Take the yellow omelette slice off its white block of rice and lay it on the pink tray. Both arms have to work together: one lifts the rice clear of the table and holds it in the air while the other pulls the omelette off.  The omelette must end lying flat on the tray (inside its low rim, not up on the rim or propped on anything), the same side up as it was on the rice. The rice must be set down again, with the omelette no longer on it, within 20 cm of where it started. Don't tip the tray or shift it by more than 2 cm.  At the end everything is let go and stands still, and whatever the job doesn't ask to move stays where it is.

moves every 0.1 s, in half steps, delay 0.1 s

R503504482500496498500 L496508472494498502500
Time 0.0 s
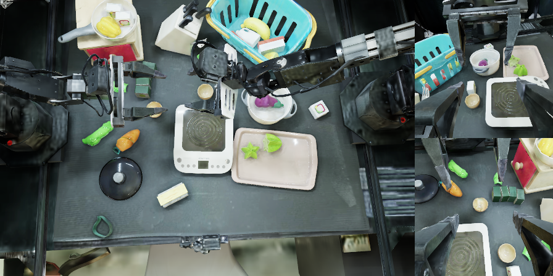C576 R483674322416554507505496600067 L473672320598518507505510401067

R509510465500492494500 L494518443490496505500
R509510463500492494500 L495518435490500505500
R508510448498488494500 L493520431487500507500
R510512441501486492500 L493522433485496509500
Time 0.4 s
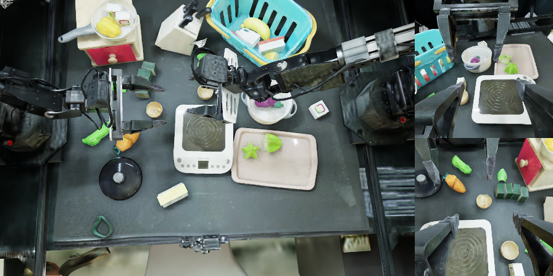C576 R484676319418556505502494600067 L473674312597521508507506400067

R512514439501486492500 L492524421485496509500
R511512435499486492500 L494524419487492511500
R511510435499486492500 L496520419487490511500
R509508434499486492500 L496522417487490513500
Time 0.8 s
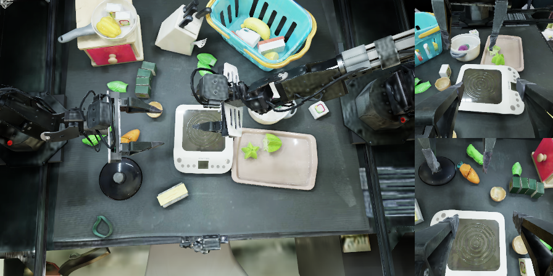C576 R487679310421561499494493600067 L471679300595528510511499401067

R507504432499486492500 L496524419489486515500
R507502430497484492500 L494526417491482517500
R505502432497484492500 L494528421491484517500
R505502428497484492500 L494532423493482520500
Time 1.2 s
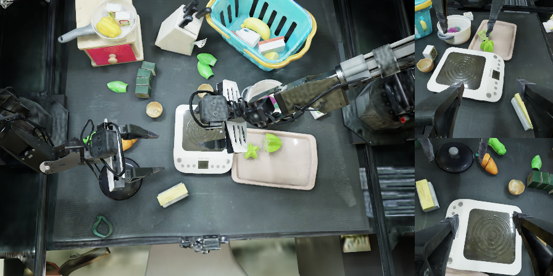C576 R489682302425566494486493599067 L470683289591538516519495402067

R508504424497484490500 L493536425492480524500
R507502432497484492500 L495530433495484520500
R505498434495484492500 L495532435493484520500
R504498438495484492500 L496534442493484520500
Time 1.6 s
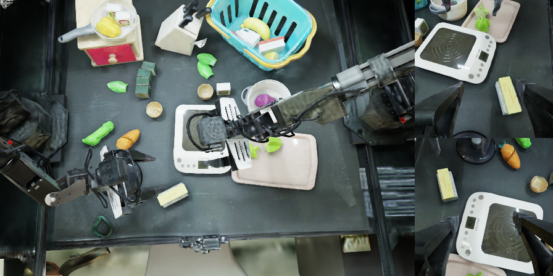C576 R491685291432572487475494597067 L468691276582552525533495406067

R504498442494486494500 L496530442495486518500
R501494456496490498500 L497518458497492512500
R501494462496490498500 L499514464495496510500
R501492464496490498500 L500512468495496508500
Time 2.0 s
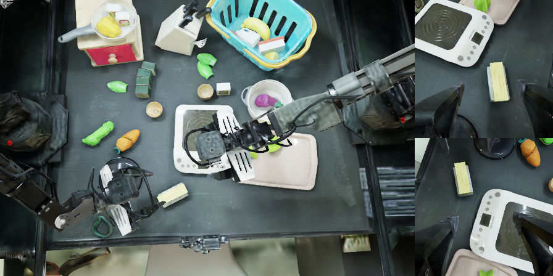C576 R493687284438576481468497595067 L467697270573561531542496409067

R499492464496492498500 L500512468495496508500
R498488466496492500500 L500508470498496506500
R498488468498492502500 L500506472498498506500
R498488472498494502500 L500504474498500504500
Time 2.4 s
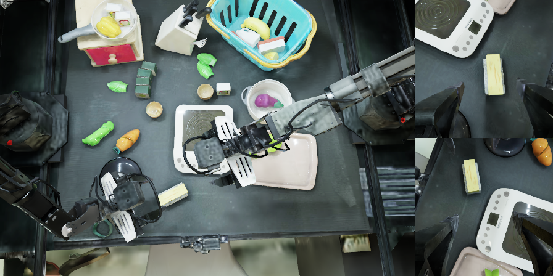C576 R494688280441578478464499593067 L467701267568566533546497411067

R496488472496494502500 L502504472498500504500
R496488472496492502500 L502504474498500504500
R498488474496494502500 L502502476498500504500
R495486480 L501496480
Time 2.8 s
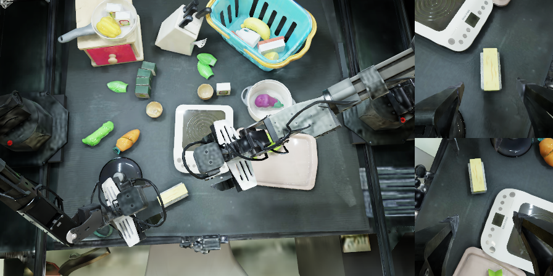C576 R494689278443578476462500592067 L467703264564569534548499412067

R495486482 L503492482
R493484485 L503490484
R495486486 L503490486
R495484486 L503490486
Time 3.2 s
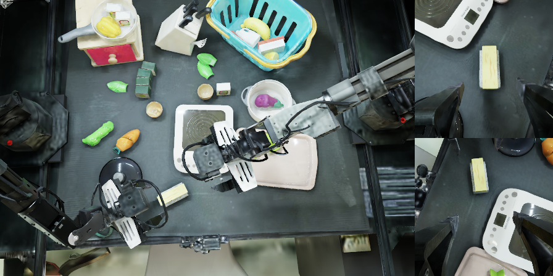C576 R494689277443578476461501592067 L467703264563570535549499413067

R495486488 L503490486
R497490492 L503492490
R496492498 L503494492
L502496498
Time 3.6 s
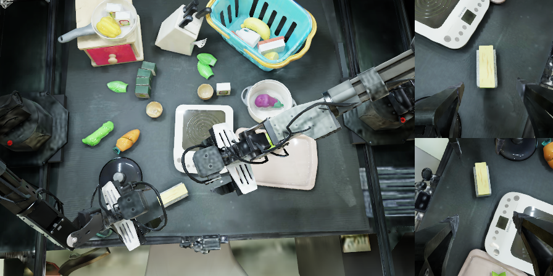C576 R494688276442578475460501592067 L467703262564569534548499412067

L502496496
hold
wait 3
L509520509500500500484
L517540515500500502484
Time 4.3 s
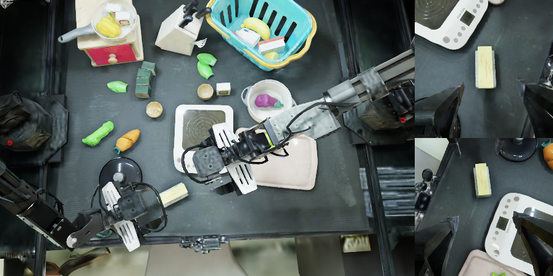C576 R493687275442577474460501592067 L467702262565569533547498412064

L515548519502500504491
L512550525504498504500
L509546521
L505544518
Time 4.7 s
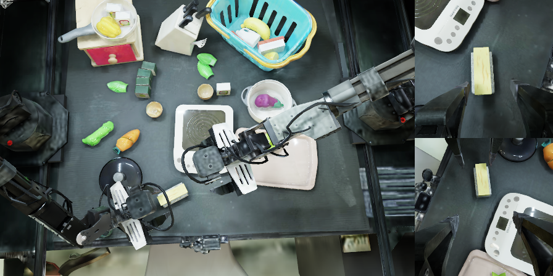C576 R493687275442577474460501592067 L470708262565569532546498411052

L503540518502498506500
L503534520502498506500
L501530520
L501530518
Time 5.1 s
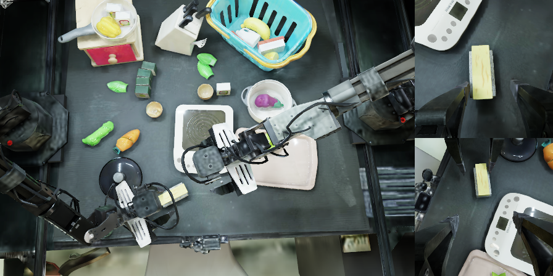C576 R493687275442577474460501592067 L472712263564570531545499411052

L499530518
L499530518
L497528520504496504500
L495528520504496506500
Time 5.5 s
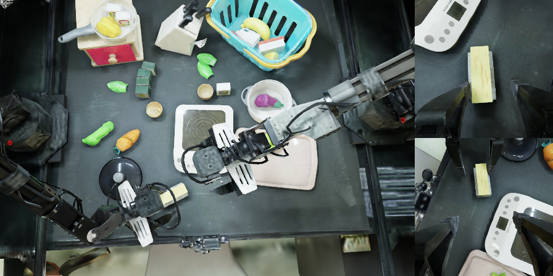C576 R493687275442577474460501592067 L473713263565569531544499410052

L495524520502494506500
L495524520502494506500
L495524520502494504500
L495524520502494504500
L495524518502494506500
L495526518502494506500
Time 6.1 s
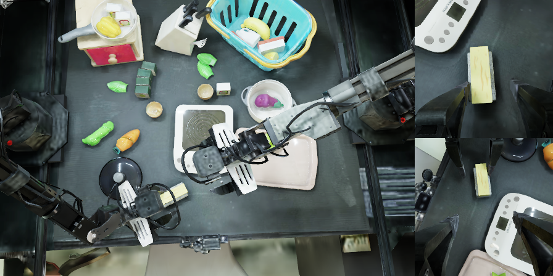C576 R493687275442577474460501592067 L473714263566569532544499410052

L495524518502494506500
L495524518500496506500
L493524518500496506500
L493526520502494506500
L492528522502494506500
L492528522502494506500
L492526522502494506500
L492526522502494506500
L492526522502494506500
L492526522502494506500
L492526522502494506500
L492526522502494506500
L492526522502494506500
L492526522502494506500
L492528522502494506500
L492528522502494506500
L492526522500494506500
L492526522500494506500
L492528522502494506500
L492530522502494506500
L492528522502494506500
L492526522500494506500
L492526522500494506500
L492528522502494506500
L490530523502494506500
L492508522502494506508
L495486520502494506508
L495490520500494506505
L497492514500494502500
L499502510
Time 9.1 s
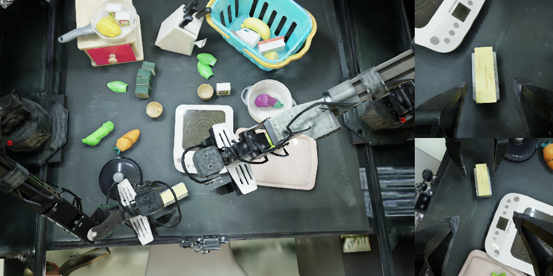C576 R493687275442577474460501592067 L472713265563570533545501411059

L499508508
L500514506
L500520506
L499524508
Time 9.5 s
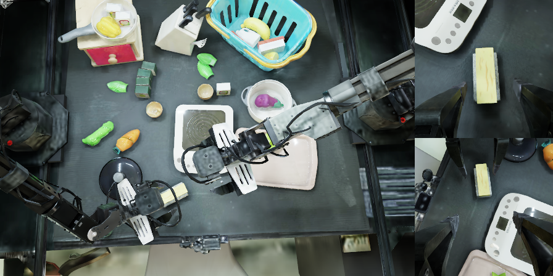C576 R493687275442577474460501592067 L472713265563570533546501411059

L497526508
L497524508
L497522508
L497518510
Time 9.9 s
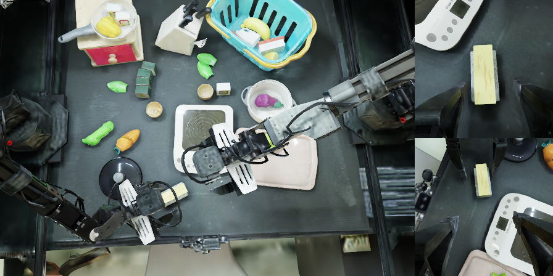C576 R493687275442577474460501592067 L473715264564570533546500411059

L497512510
L497510510
L495512510
L495512510
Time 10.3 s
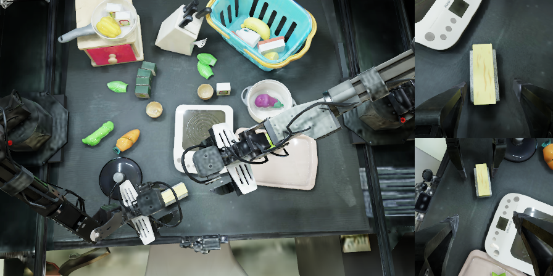C576 R493687275442577474460501592067 L473716264564570533546500411059

L497508510
L497506510
L497506508
L498504504
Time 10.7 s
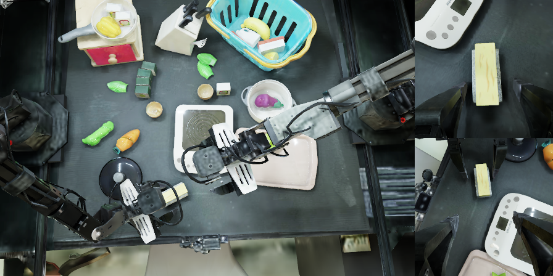C576 R493687275442577474460501592067 L472717265563570534547500411059

hold
hold
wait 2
R500500500500500500479 L500500500500500500460
R500500500500500500479 L500500500500500500460
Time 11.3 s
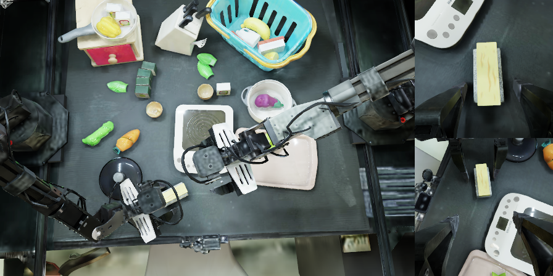C576 R493687275442577474460501592067 L472717266563570534547501412059

R500500500500500500487 L500500500500500500460
L500500500500500500466
L500500500500500500466
L498500500500500500466
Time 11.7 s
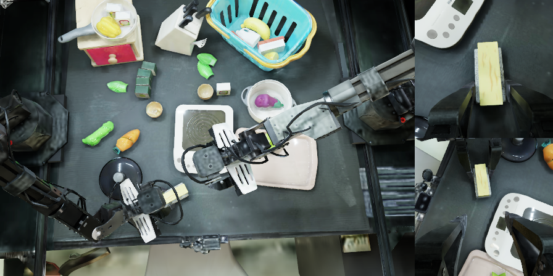C576 R493687275442577474460501592046 L472717266563570534547501412035

hold
R483506491 L502472502500504498490
R467510484 L504450502500506496490
R467516486 L506448498500506496490
R469520486502502496500 L510450501500504494490
R469520484 L512454503500504494490
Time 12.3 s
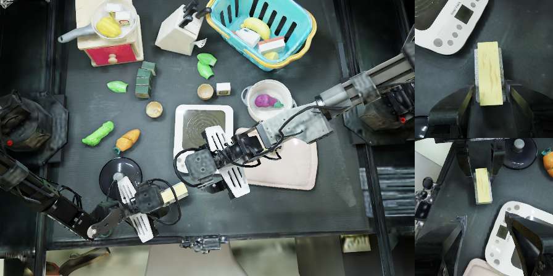C576 R489687274441576474460500592046 L472713266564569533545501411035

R471520484 L514456503500506494490
R475516486 L512462503500506496490
R479516490 L510468503500504496490
R480516493 L510470501
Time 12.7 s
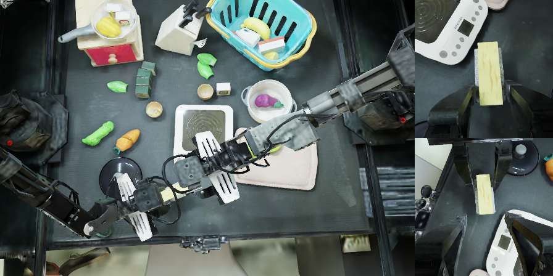C576 R484688271441577475461500592046 L474707267566568532543501410035

R484516493 L508472501500504496490
R484516493 L510472499498504496490
R484514493 L510472501500504496490
R488514495 L508476501
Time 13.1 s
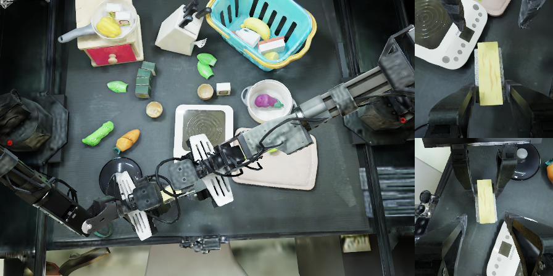C576 R481689270441577475461500592046 L474704267567567531542501409035

R494512498 L506482498
R496510498 L506486496
R498512500 L506488496
R498510500 L506488496
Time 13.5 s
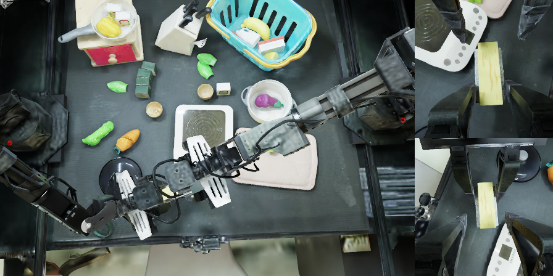C576 R480690269441577475461500592046 L475703268568567531541501409035

R500510500 L506488496
R500508500 L506488496
R500504500 L504490496
L504492496
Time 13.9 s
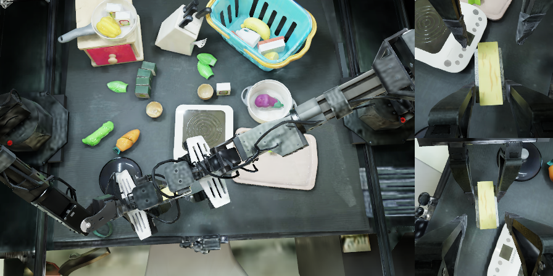C576 R480691269442578475461500592046 L475702268568566531541501409035

L502496498
hold
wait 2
R496510500500500500492
R494518500500498500492
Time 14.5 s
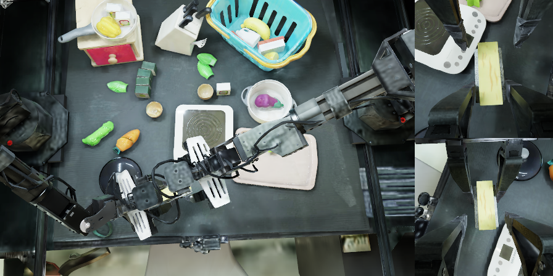C576 R480691269442578475461500592045 L475701267569566531540501408035

R492522499500496500495
R492518501
R492514503
R492514505500498502500
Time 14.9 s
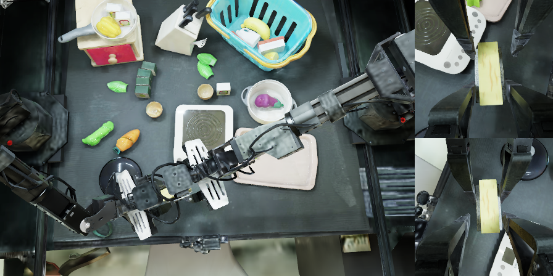C576 R480694268443578474460501591039 L475701267569566531540501408035

R492514505
R493514508
R495510510
R495506512
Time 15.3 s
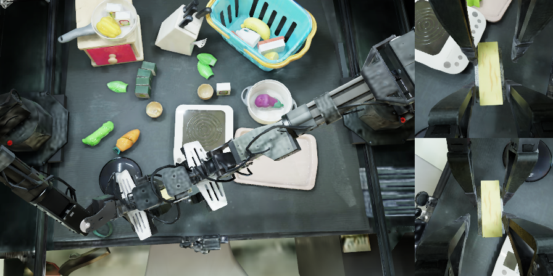C576 R479696267443577473458501591039 L475701267569566531540501408035

R497504512
R497504512
R497502512
R497502512
R497502510
R500504506
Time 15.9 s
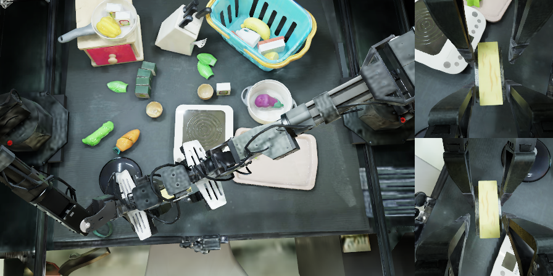C576 R478697268443577473459501591039 L475701267569566531540501408035

R502504502
R502504500
R504504500
hold
hold
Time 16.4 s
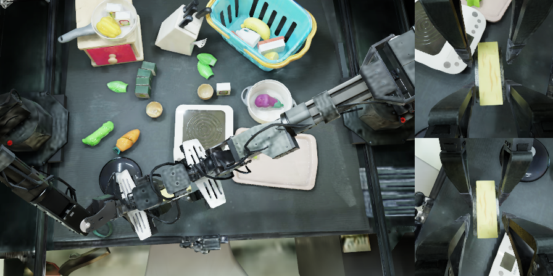C576 R478697269442577473459501591039 L475701267569566531540501408035

hold
hold
hold
R500500500500498500461
R500498500500498500461
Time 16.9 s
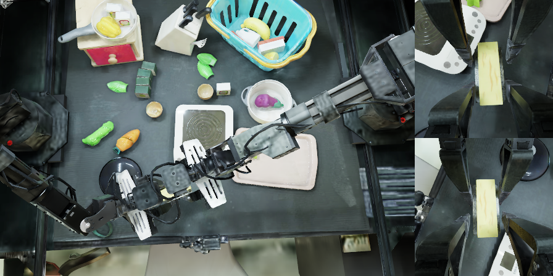C576 R478697269443578473459501591032 L475701267569566531540501408035

R500500498500500500476
R500500498500500500477
R500500500500500500477
R500500500500500500477
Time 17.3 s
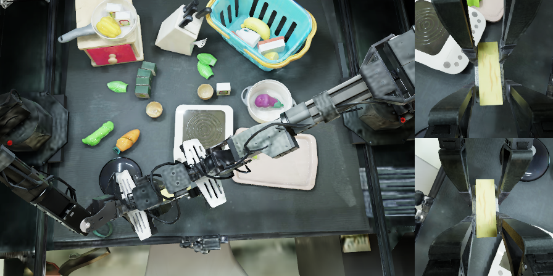C576 R478697269443577473458500591023 L475701267569566531540500408035

R498482500
R498464498
R522446506
R545430515
R539440509 L494504494
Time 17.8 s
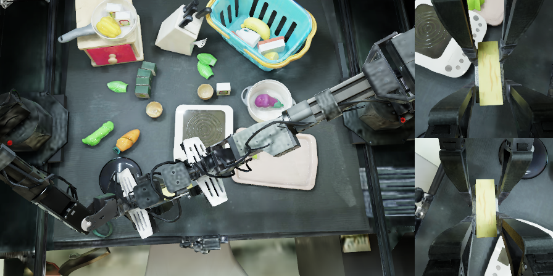C576 R480694270444579474458500591023 L477700269569565531541500409035

R522462502 L489510487
R508482497 L494508494
R504486494 L498506502
R502484494 L500504502
